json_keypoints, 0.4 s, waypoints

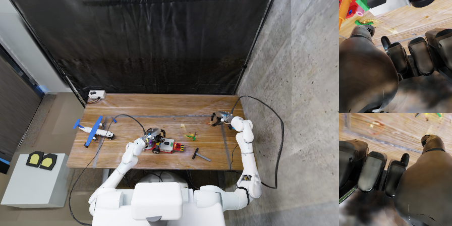R 553 -376 247, -4 34 -94, -98 16 10, 34, tips -29 -139 239, -27 -183 241, -7 -144 142, 13 -146 138, 32 -150 128. L 473 -23 160, -3 -56 -83, 100 -4 -1, 18, tips -31 155 230, -32 181 231, -12 152 144, 5 158 133, 24 162 123. Camera -106 -29 1373, 55 -2 -83, -2 -100 2
{"right": {"points": [558.2, -416.5, 360.2, 579.7, -379.9, 244.7, 526.6, -371.4, 250.2], "thumb": [-29.3, -138.8, 239.5], "index": [-27.1, -182.5, 240.6], "middle": [-7.5, -144.1, 141.8], "ring": [12.5, -146.0, 137.6], "little": [32.2, -149.7, 128.1]}, "left": {"points": [476.4, 44.8, 259.4, 492.1, -23.5, 160.1, 453.6, -22.1, 160.5], "thumb": [-30.7, 154.6, 229.5], "index": [-32.2, 181.5, 230.5], "middle": [-12.3, 152.4, 143.9], "ring": [5.3, 158.4, 133.0], "little": [24.1, 162.5, 123.1]}}

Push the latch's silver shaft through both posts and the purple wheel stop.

{"right": {"points": [558.2, -416.2, 360.3, 580.9, -380.0, 244.6, 525.3, -371.2, 250.3], "thumb": [-29.2, -139.1, 239.4], "index": [-27.0, -182.0, 240.5], "little": [32.1, -149.7, 128.0]}, "left": {"points": [511.0, -1.2, 251.2, 520.1, -71.1, 152.1, 481.0, -68.0, 154.2], "middle": [-12.2, 152.3, 144.0]}}
